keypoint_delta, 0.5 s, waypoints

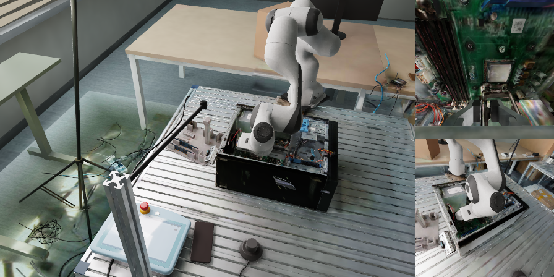R 226 930 996, 13 84 53, -96 -3 28, 12. Camera 988, 0 65 76, 100 0 0

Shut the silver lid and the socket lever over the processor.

R496499495519501491492502500
